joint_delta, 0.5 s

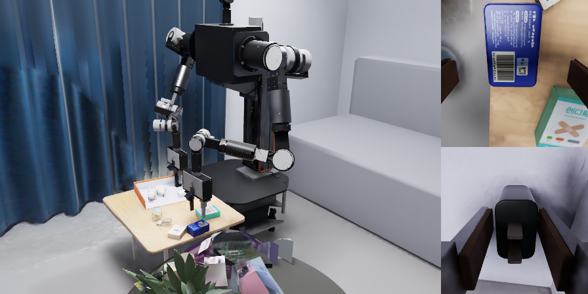R joints 121 -103 -141 -66 17 96 52, 346 -32 37, -1 0 -100, 0 -100 0, 28. L joints -99 -70 135 -107 -21 99 -54, 480 394 96, 0 0 -100, 10 -99 0, 71. Torso joints 415. Base. Camera 1197 1642 898, -52 -78 -34, -83 55 0

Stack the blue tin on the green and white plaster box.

R504500504475502529503506 L506499504522507473513501 B500500500
